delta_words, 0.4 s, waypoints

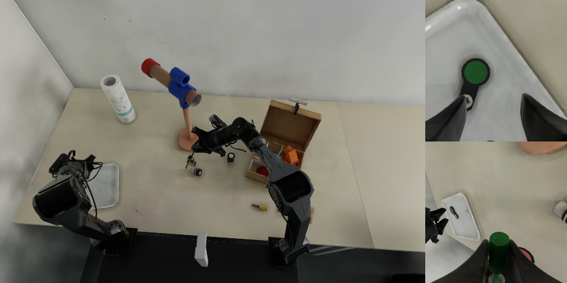R -56 832 430, -72 69 3, 66 70 -26, 15. L -530 954 362, -35 91 22, 44 -5 90, 49. Camera 1021, 1 88 48, 100 -1 0

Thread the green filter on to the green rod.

R right 0 tipaway 0 close 15 L left 16 down 5 near 11 tipnear 2 ccw 3 open 1
